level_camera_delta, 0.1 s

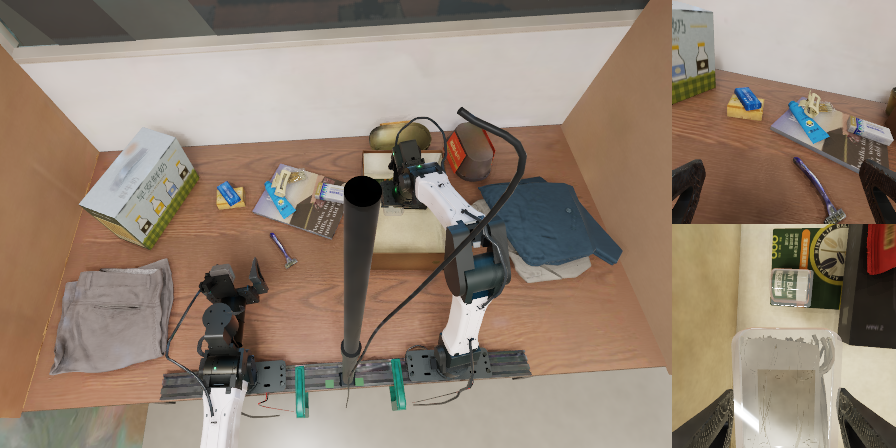R 147 891 549, -15 93 33, 99 13 7, 58. L -253 835 328, -7 16 98, 98 -19 10, 94. Camera 1007, -1 88 47, 100 2 0

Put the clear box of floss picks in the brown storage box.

R504542501494508499496
